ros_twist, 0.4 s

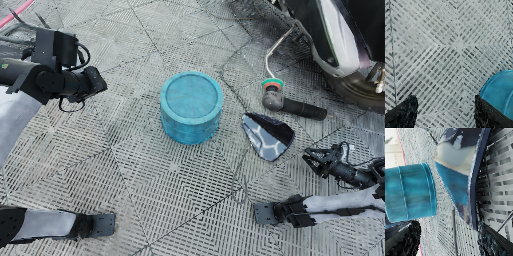R 194 -468 93, 67 61 -41, -30 -28 -91, 51. L 405 263 261, 53 -3 -85, 32 -92 23, 50. Camera 50 6 744, 39 -6 -92, -6 -100 4

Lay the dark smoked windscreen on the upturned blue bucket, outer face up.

right_twist: {linear: {x: 0.000, y: 0.000, z: 0.000}, angular: {x: 0.01, y: 0.00, z: 0.00}}
right_gripper: {position: 0.052}
left_twist: {linear: {x: 0.003, y: -0.001, z: 0.002}, angular: {x: 0.00, y: -0.01, z: 0.00}}
left_gripper: {position: 0.052}
